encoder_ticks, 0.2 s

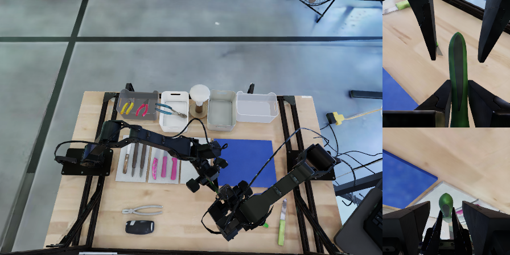R joints 38 115 87 -60 33 87, -150 -93 102, 43 34 -84, -62 78 0, 45. L joints -1 123 85 -10 37 34, -120 -68 96, -62 -50 -60, -64 77 2, 15. Camera -290 25 1024, 43 1 -90, 2 -100 0
2478,3359,3043,1361,2427,3038,45,2040,3449,3014,1934,2471,2431,15

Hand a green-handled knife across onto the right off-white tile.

2490,3353,3060,1335,2428,3053,45,2040,3449,3014,1934,2471,2431,0
